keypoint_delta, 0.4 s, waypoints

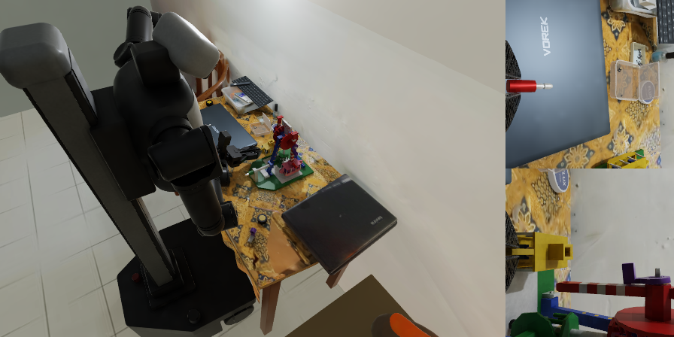R 31 906 924, 84 25 48, 50 0 -87, 6. L -228 823 993, 64 71 30, 43 0 -90, 11. Camera 959, 0 74 67, 100 0 0

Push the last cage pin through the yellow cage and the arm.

R506510487503500496497500506 L500500500495500510505500490
